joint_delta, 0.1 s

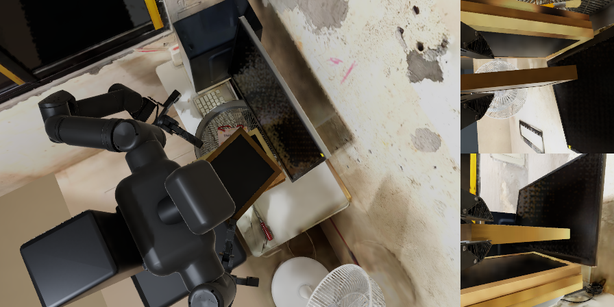R joints 70 -38 3 -128 -87 14 42, 130 -84 224, 62 78 0, 0 0 -100, 27. L joints 66 37 31 -118 84 47 -55, 151 228 225, 52 -85 -8, -5 -13 99, 48. Camera 107 -108 1475, 10 20 -98, 89 -46 0

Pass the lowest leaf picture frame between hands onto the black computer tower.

R499501502497498501502473 L492509485510505510488510
